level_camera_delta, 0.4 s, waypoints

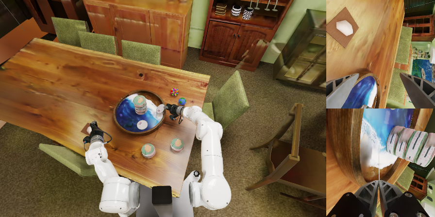R -10 1171 794, -69 49 53, -58 -82 0, 0. L -464 1062 576, -32 43 84, -15 -90 40, 68. Camera 1259, -2 83 56, 100 2 0

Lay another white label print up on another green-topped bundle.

R466472339474523514499 L500500500500500500501
